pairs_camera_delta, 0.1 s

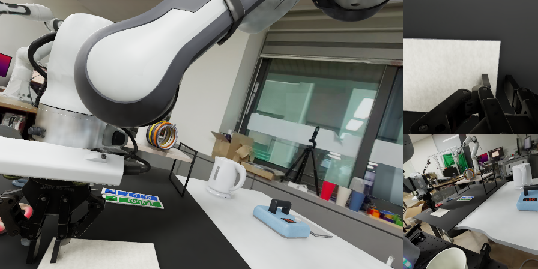R -235 176 298, -24 97 3, -90 -20 -39, 25. Camera 264, 30 -95 0

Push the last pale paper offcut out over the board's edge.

position x=-2 y=+0 z=+1 rotation rx=+0.0 ry=+0.0 rz=+0.1 grip=+1
